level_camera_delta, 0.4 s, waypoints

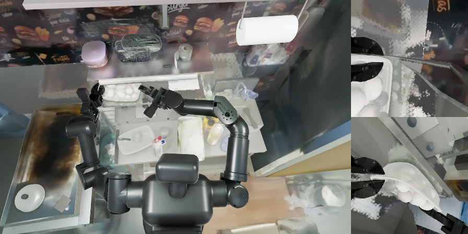R -190 937 700, -67 42 61, -55 -84 -2, 11. L -446 946 724, 1 21 98, 99 -11 1, 14. Camera 1362, 2 88 47, 100 -2 0

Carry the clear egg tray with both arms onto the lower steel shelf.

R496502503501500501489 L505503501501502499486
